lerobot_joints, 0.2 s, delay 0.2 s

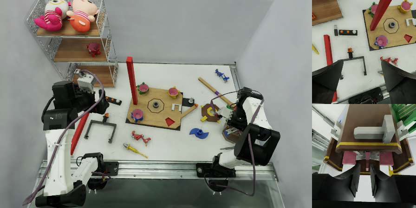R joints -20 86 63 -71 15 -83, 193 -457 117, -13 -23 -96, 90 -43 -2, 21. L joints 6 53 72 -58 23 10, 235 274 295, 76 -31 -57, -31 -95 10, 86. Camera -160 31 953, 51 -2 -86, 1 -100 3
{"right_j1.pos": -19.6, "right_j2.pos": 86.4, "right_j3.pos": 63.5, "right_j4.pos": -70.8, "right_j5.pos": 14.9, "right_j6.pos": -83.4, "right_grip.pos": 25, "left_j1.pos": 5.6, "left_j2.pos": 52.6, "left_j3.pos": 72.3, "left_j4.pos": -58.3, "left_j5.pos": 22.5, "left_j6.pos": 10.3, "left_grip.pos": 100}

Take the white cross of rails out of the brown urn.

{"right_j1.pos": -20.3, "right_j2.pos": 86.9, "right_j3.pos": 62.1, "right_j4.pos": -68.0, "right_j5.pos": 15.0, "right_j6.pos": -84.1, "right_grip.pos": 25, "left_j1.pos": 5.6, "left_j2.pos": 52.6, "left_j3.pos": 72.3, "left_j4.pos": -58.3, "left_j5.pos": 22.5, "left_j6.pos": 10.3, "left_grip.pos": 100}
